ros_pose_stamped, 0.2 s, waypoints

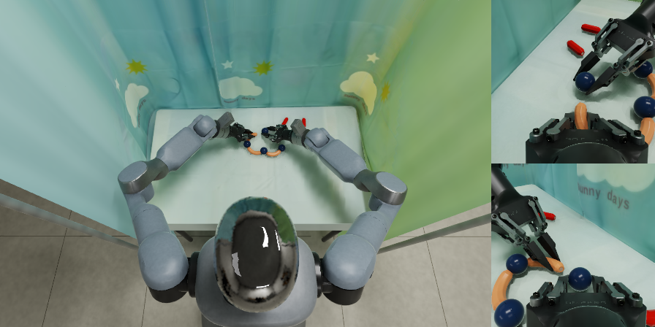R 655 -56 21, 46 69 -56, 83 -56 0, 34. L 639 1 15, 27 -66 -70, -92 -38 0, 19. Camera -33 7 1215, 40 2 -92, 1 -100 -2
right_pose: {position: {x: 0.6552, y: -0.0561, z: 0.0207}, orientation: {x: -0.780, y: -0.416, z: -0.411, w: 0.220}}
right_gripper: {position: 0.0340}
left_pose: {position: {x: 0.6394, y: 0.0006, z: 0.0153}, orientation: {x: 0.768, y: -0.512, z: 0.320, w: 0.214}}
left_gripper: {position: 0.0186}

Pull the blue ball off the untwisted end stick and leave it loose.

right_pose: {position: {x: 0.6806, y: -0.0668, z: 0.0267}, orientation: {x: -0.812, y: -0.348, z: -0.431, w: 0.186}}
right_gripper: {position: 0.0001}
left_pose: {position: {x: 0.6396, y: 0.0015, z: 0.0151}, orientation: {x: 0.769, y: -0.510, z: 0.322, w: 0.213}}
left_gripper: {position: 0.0000}
